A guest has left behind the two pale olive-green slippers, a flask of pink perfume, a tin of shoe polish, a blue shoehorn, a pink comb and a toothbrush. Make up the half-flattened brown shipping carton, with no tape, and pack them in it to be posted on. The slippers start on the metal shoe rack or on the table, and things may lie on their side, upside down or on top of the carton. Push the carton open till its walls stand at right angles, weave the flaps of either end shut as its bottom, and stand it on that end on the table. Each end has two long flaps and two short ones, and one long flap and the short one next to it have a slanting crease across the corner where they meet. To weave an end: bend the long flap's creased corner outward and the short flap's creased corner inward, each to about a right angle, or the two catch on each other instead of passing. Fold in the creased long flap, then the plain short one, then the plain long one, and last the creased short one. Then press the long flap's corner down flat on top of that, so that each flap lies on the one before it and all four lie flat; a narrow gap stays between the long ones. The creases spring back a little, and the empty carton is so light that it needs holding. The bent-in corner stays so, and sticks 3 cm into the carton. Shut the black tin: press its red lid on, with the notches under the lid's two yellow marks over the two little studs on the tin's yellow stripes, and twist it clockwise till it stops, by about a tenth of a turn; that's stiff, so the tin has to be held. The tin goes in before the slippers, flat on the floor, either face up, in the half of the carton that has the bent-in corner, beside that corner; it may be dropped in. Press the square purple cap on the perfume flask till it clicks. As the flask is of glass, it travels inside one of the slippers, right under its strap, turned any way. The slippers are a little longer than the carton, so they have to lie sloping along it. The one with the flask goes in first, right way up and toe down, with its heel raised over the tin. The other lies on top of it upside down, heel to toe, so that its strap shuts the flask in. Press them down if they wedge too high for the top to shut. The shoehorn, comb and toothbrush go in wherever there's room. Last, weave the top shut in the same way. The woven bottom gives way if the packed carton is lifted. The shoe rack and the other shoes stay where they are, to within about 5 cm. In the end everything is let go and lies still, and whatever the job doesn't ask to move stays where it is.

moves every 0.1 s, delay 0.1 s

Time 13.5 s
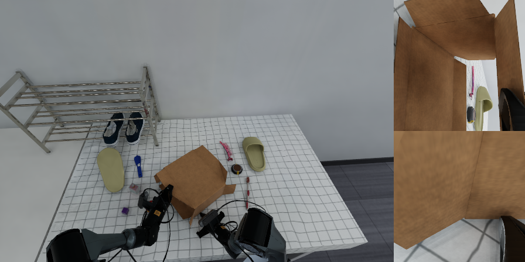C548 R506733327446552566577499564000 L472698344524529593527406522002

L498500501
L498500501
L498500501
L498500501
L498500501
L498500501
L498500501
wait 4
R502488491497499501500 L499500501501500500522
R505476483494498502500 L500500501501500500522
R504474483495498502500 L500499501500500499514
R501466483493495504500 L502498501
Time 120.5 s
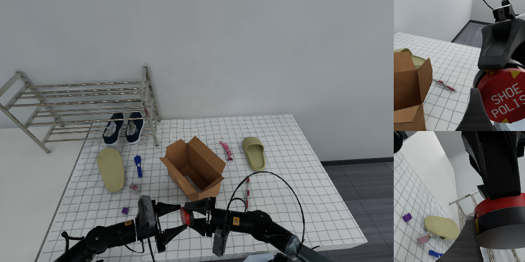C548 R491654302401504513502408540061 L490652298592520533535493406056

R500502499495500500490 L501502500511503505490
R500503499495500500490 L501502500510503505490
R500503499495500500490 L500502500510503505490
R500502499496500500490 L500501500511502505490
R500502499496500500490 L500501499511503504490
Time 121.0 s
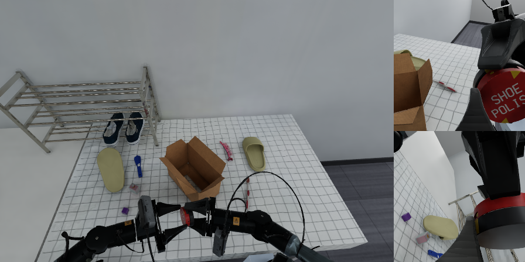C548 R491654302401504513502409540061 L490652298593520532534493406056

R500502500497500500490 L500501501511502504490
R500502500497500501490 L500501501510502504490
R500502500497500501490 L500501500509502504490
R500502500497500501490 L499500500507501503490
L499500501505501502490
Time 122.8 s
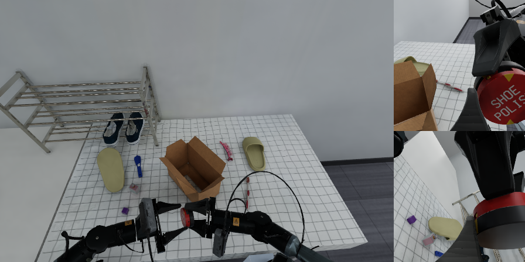C548 R491656302401504513503413549061 L490653299592521533531512406080

R500497499507499499490 L501499497492500497506
R500498500507499499490 L501499496492500497500
R500498499507499499490 L501499496494500497500
R500498500505500499490 L502499496495501498500
R500498501 L502500497497501499500
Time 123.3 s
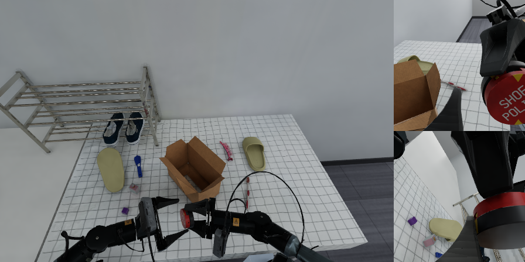C548 R491656301401504512502411545061 L490653299592521534533506406085

R500498501 L501500497
R500498501 L493498495
R500499502 L486497494
L483498493
L484500494
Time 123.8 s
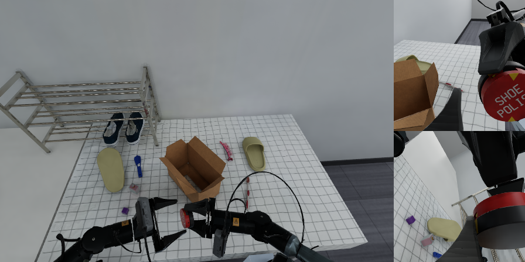C548 R491655301401504512502410544061 L487651298592520533533504406085

L487502495
L489503496
L490503496
L491503496
L491502496
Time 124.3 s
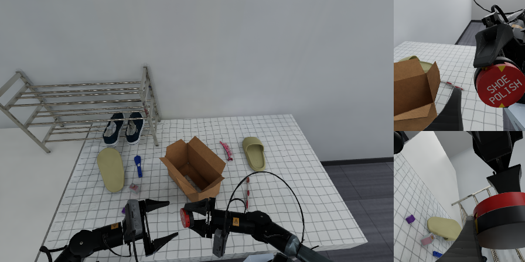C548 R491655301401504513502410544061 L482649296592519533533504406085

L493502496
L496502497
L498502498
hold
hold
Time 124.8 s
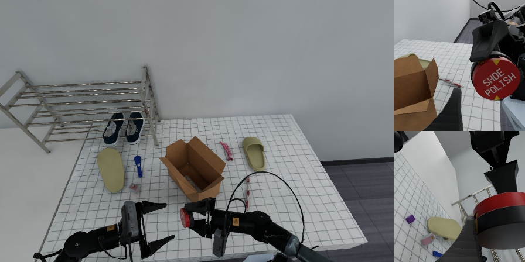C548 R491655301401504513502410544061 L480650295592520533533504406085

hold
hold
hold
hold
hold
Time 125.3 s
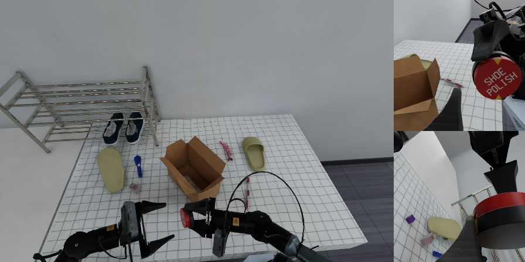C548 R491655301401504513502410544061 L480650295592520533533505406085

hold
hold
R501496511495504501490 L495509511498495503460
R501492522490508503490 L490518523496490506460
R501492525489510503490 L489521525495489507475
R502493528486511504490 L486526528494487508494
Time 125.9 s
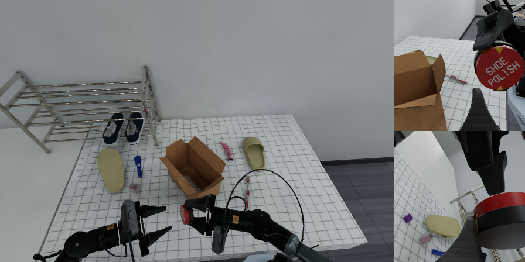C548 R491653305402503518506413549061 L478653298589524538538504408046

R503493531485512505490 L483528533494484509500
R503494528486511505490 L483525531495485508500
R504494528486511505490 L480526532495484508500
R505494529485512505490 L477527532495484509500
R505495527486510505490 L479524529495485508500
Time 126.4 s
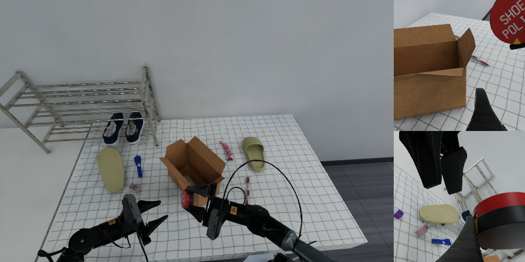C548 R492651316405503532518423561061 L471663308578536551554503416046

R506495527486511506490 L476524529495485508500
R507495528485511507490 L473525530495483508500
R507496525486510506490 L475523527496485508500
R508496525486510506490 L472523526497484508500
R508497526485510507490 L469524526497484509500
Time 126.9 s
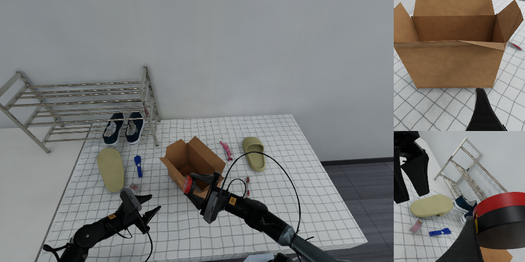C548 R494649326411503545532436570061 L462671317564546562568504427046

R508497523487510507490 L470521524497485508500
R508497523486510507490 L468521524497484509500
R509498524486510507490 L465521524498483509500
R509498522487509507490 L467519522498485508500
R509499522487510508490 L465518521499485508500
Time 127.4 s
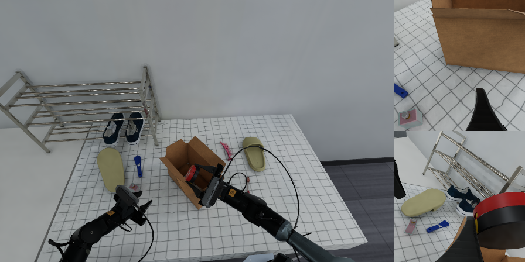C548 R497648336417506556547453574061 L450680325545555571581509442046

R510499522486510508490 L462518520499484509500
R509499520487509507490 L465516518499485509500
R510499519487509508490 L462516517500485509500
R510500519487509508490 L459515517500484510500
R510500518488509508490 L462514515501485509500
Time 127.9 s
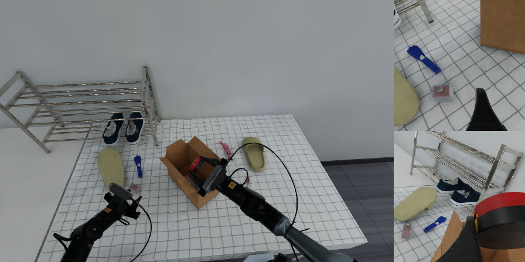C548 R500648344424509565560471574061 L437686330524560576589516458046

R510501518488509509490 L460513514501485509500
R510501518487509509490 L457512514502485510500
R510501517488509508490 L459510513502487510500
R510501516488509509490 L458510511503487510500
R510501516488509509490 L457509510503487511500
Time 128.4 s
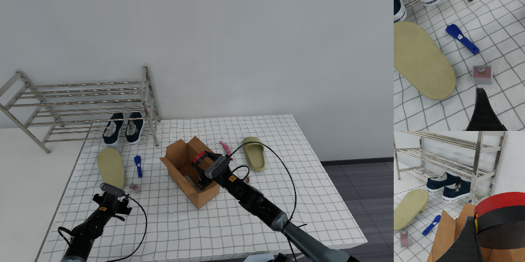C548 R503649350432513572572491569061 L421692333502562578593527476046

R510502515489508508490 L458509509503488511500
R510502514489508508490 L457509508504489512500
R510502514488508509490 L455509508505489512500
R510502513488508509490 L454509507505490513500
R510503513488509510490 L462512504505491512500
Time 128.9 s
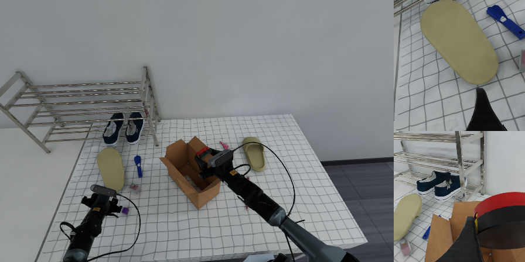C548 R507650356439519577579509560061 L404697335480559578591541492046

R507502509492506507490 L475510503505495507500
R504501505496504504490 L487507503504502502500
R505501507494505505490 L488515502505506499500
R506501508493506506490 L487518501505507499500
R509503511489509509490 L504528497504512491500
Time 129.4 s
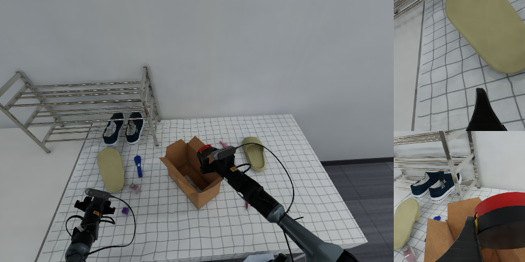C548 R509651359444523579583522552061 L394703333470555578587549499046

R511505512487510511490 L524533494502516484500
R509504510490508508490 L527523496501513486500
R510505510490508509490 L531517494500512484500
R510505510488509511490 L533517491499511482500
R510506511486511513490 L538518487498511478500
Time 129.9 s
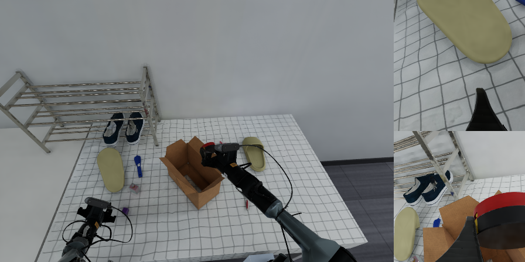C548 R512654363451530582584540536061 L401714330492558581594531486046

R509506510486511512490 L539515487498511479500
R508505507489508510490 L532510490499509483500
R507505506491507508490 L528506491499507485500
R505504504492506507490 L525504492499506487500
R505503504493505506490 L523503493499505488500
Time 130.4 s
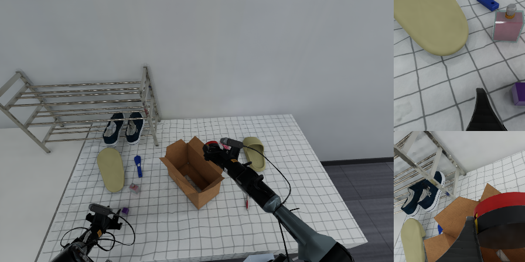C548 R514656366456538581581556517061 L411718326512560579597511477046

R504502503495504505490 L520503494499505489500
R504501503496503504490 L518502495499505490500
R503501503497503503490 L517501495499504491500
R503500503498502502490 L514500497500504493500
R504502503495504504490 L511500498500503495500
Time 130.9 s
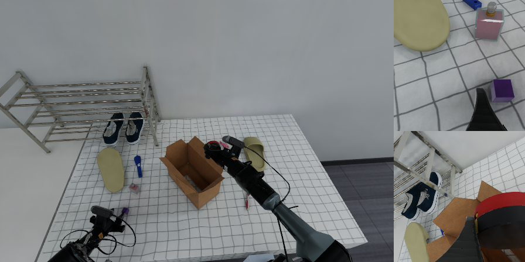C548 R515658366458541581578562509061 L415719324519560578597502475046

R505504504492506507490 L509500499500503496500
R505504504491507508490 L508500499500502496500
R504503503494505506490 L508500499500502496500
R503501502497503503490 L508499499501502497500
R502499501 L506499500501502497500
